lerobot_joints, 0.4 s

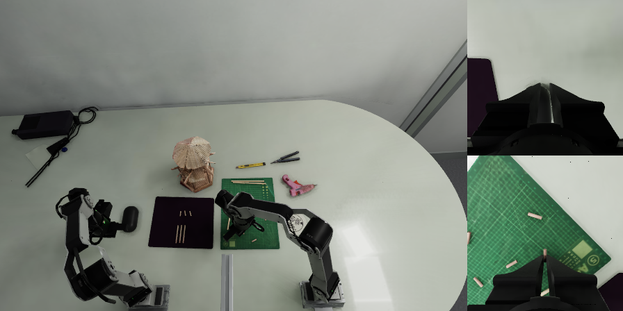R joints 50 111 67 -45 0 7, 215 -36 32, -1 0 -100, -68 73 1, 3. L joints 36 85 54 -59 -1 36, 192 428 95, -1 0 -100, 2 100 0, 12. Camera -106 -19 1015, 56 0 -83, -2 -100 -2
{"right_j1.pos": 49.8, "right_j2.pos": 111.3, "right_j3.pos": 66.9, "right_j4.pos": -45.2, "right_j5.pos": -0.3, "right_j6.pos": 6.8, "right_grip.pos": 3, "left_j1.pos": 35.7, "left_j2.pos": 85.0, "left_j3.pos": 53.7, "left_j4.pos": -58.8, "left_j5.pos": -0.6, "left_j6.pos": 36.5, "left_grip.pos": 13}

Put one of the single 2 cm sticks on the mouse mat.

{"right_j1.pos": 53.0, "right_j2.pos": 115.4, "right_j3.pos": 78.4, "right_j4.pos": -46.7, "right_j5.pos": -2.9, "right_j6.pos": 20.1, "right_grip.pos": 0, "left_j1.pos": 35.7, "left_j2.pos": 85.0, "left_j3.pos": 53.7, "left_j4.pos": -58.8, "left_j5.pos": -0.6, "left_j6.pos": 36.5, "left_grip.pos": 14}
